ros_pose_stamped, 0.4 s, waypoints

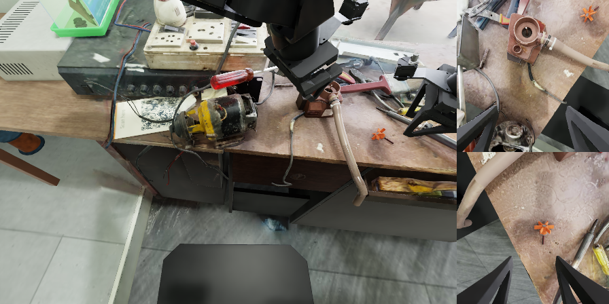R 466 -332 93, 6 9 -99, 89 -45 1, 49. L 524 -108 140, 17 -34 -93, -90 -44 0, 79. Base. Camera 217 26 410, 49 1 -87, 1 -100 0
right_pose: {position: {x: 0.4657, y: -0.3321, z: 0.0927}, orientation: {x: -0.850, y: -0.524, z: -0.047, w: 0.023}}
right_gripper: {position: 0.0492}
left_pose: {position: {x: 0.5238, y: -0.1078, z: 0.1402}, orientation: {x: 0.833, y: -0.519, z: 0.164, w: 0.102}}
left_gripper: {position: 0.0791}
base: {forward: 0.0000, left: 0.0000, turn_left: 0.000}

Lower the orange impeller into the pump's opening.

right_pose: {position: {x: 0.4659, y: -0.3321, z: 0.0927}, orientation: {x: -0.850, y: -0.524, z: -0.047, w: 0.023}}
right_gripper: {position: 0.0497}
left_pose: {position: {x: 0.5235, y: -0.1079, z: 0.1403}, orientation: {x: 0.833, y: -0.519, z: 0.163, w: 0.102}}
left_gripper: {position: 0.0798}
base: {forward: 0.0133, left: -0.0016, turn_left: 0.003}
